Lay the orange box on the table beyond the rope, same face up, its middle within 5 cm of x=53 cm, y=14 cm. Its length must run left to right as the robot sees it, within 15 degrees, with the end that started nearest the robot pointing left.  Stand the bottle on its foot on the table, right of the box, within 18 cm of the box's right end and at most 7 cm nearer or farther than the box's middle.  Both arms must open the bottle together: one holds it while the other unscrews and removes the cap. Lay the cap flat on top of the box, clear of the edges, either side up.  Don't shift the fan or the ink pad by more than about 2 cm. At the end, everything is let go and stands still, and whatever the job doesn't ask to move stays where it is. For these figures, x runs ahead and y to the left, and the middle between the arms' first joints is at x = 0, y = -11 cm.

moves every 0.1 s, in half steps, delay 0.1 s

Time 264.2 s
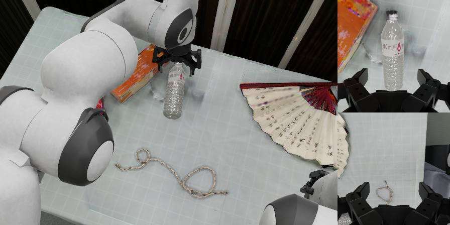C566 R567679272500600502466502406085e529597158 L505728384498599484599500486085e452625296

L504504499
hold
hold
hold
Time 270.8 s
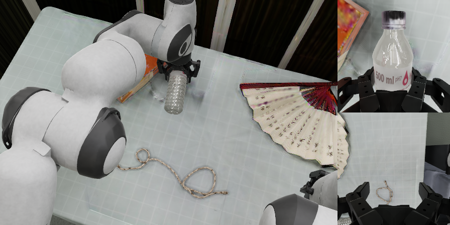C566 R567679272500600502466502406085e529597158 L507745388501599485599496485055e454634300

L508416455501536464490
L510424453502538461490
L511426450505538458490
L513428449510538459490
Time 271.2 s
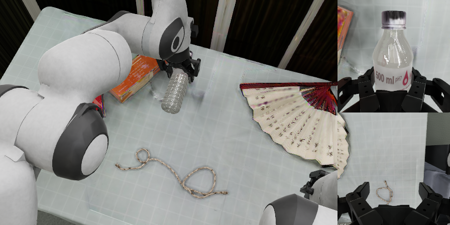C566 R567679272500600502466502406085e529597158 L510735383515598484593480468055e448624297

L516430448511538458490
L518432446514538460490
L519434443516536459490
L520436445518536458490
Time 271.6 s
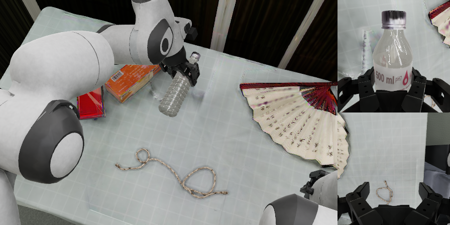C566 R567679272500600502466502406085e529597158 L513729377533593485579464451055e441617294

L520436445520534458490
L520436447522534459490
L521436449522534459490
L521436449525532460490
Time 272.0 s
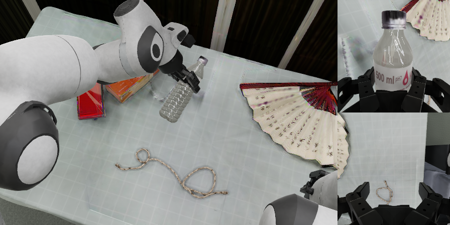C566 R567679272500600502466502406085e529597158 L516724370550585485560454435055e435611290

L522436453527530460490
L523436454530528458490
L525436454530526458490
L525438456532524458490
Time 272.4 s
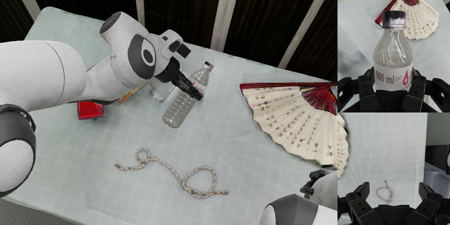C566 R567679272500600502466502406085e529597158 L519719362565575487540452422055e429607286

L526438458534522457490
R485498526 L524440465533520460490
R471496552 L523442469530518465490
R457496573 L522444478527516468490
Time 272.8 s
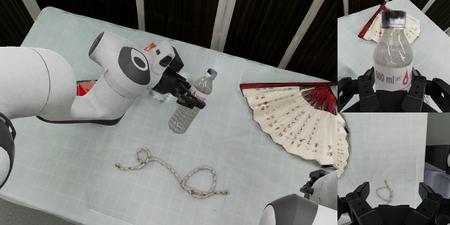C566 R567679273500600503466503406085e529597159 L522715355577563489522458412055e424605284

R446498590498500501500 L525446481527514468490
R440500598 L527446480527514468490
R442502599495502504500 L530448482525514466490
R443502601496502506500 L532452481526512464490
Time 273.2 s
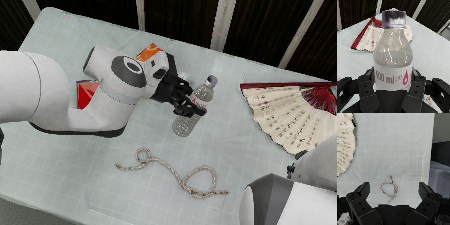C566 R561678283502600503468504405085e531593166 L523713350584554491511467406055e420605283

R446500602496502506500 L534454482525512462490
R447500600497502505500 L535456484525512460490
R445500601497502505500 L537458485524512458490
R441500602497502505500 L538460487525510456490
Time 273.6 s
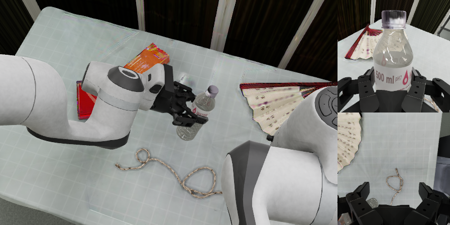C566 R554677295502600502469502405085e534590177 L525714345589546493504478403055e417605284

R442500599497504503500 L539460489525508454490
R440504600497504503500 L539464491525508454490
R441508602497504503500 L540466493526506451490
R447510594 L537466498523506454490
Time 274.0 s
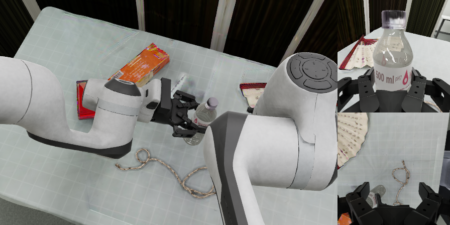C566 R546676308501600502469502405085e536588189 L527716339593535493497489401055e413609288

R451518594 L534488508518504460490
R451524594 L529510518512502466490
R460524583 L525512525510500472490
R462530582 L525496532506498475490
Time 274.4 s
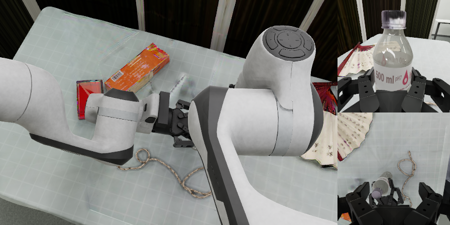C566 R538678319499600501468501405085e538589201 L528722335596527493493497400055e409616294

R465532579 L529474537505498477490
R466532577 L530458540504498480490
R475526559 L530452540504498482490
R480522553 L527452537504498482490
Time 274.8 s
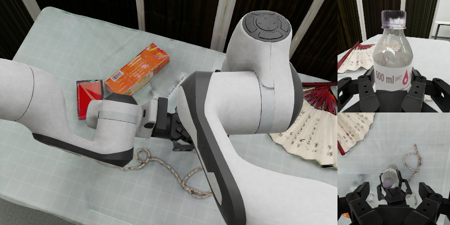C566 R533682328499600500468500405085e540590211 L528726335597524493494497400055e408621298

R484518547 L527452535504500482490
R485516543 L526454534504500482490
R484516541 L526454534504500482490
R485516537 L526454534504500482490
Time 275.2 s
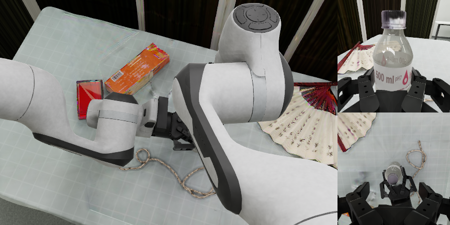C566 R531684333499600500468500405085e541592217 L528726335597524493494498400055e408621298

R486514534 L525454532504500482490
R487514532 L525454532504498482490
R489512531 L520460529503498484490
R490512528 L518466523502500487490
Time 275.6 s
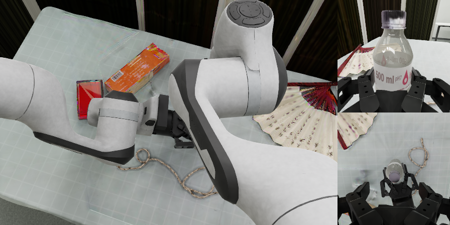C566 R529685336499600500468500405085e541593220 L529725337597522494494499400055e408621298

R493510523 L517468520502500487490
R494510519 L517468520502500487490
R497508516 L517468520502500487490
R498506513 L517468520502500487490
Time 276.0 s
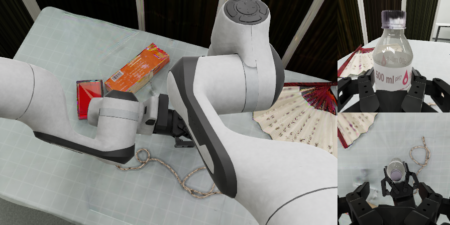C566 R528686338499600500468499405085e541593222 L530724337597522494494499400055e408622298

R498506513 L517468520503500489490
R498506513 L514474516501500491490
R498506513 L510484511500500494490
R497506511 L506488504
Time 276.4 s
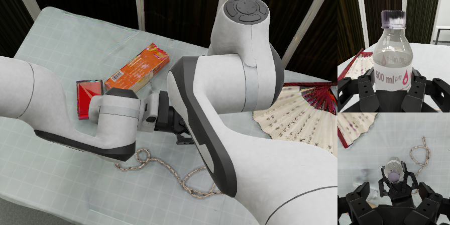C566 R528686338499600500468500405085e541593222 L531722339598518494494500400055e408622298

R497506511 L505490503
R497506509 L505490503
R499506509 L505490503
R499504509 L503490503
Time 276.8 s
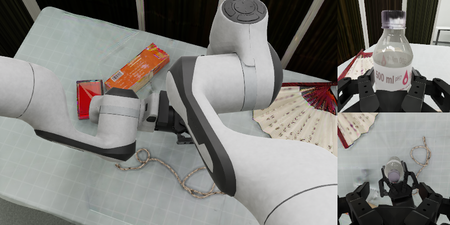C566 R528686338499600500468500405085e541594222 L531722339598518494494500400055e408622298

R498504507 L503492503
R497502505 L503494503
L503496501
L502496499
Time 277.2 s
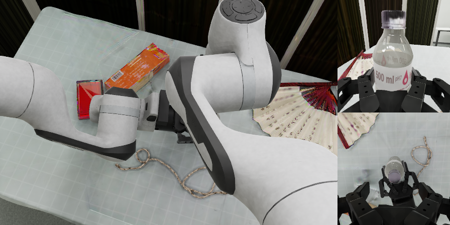C566 R528687339500600500467500405085e541594223 L531721339598517494494500400055e408622299

L502496499
R500518500500500500469 L502502499
R500536500500498500469 L502510499
R501552497498498501472 L502516499
R502564493498500501481 L501522502
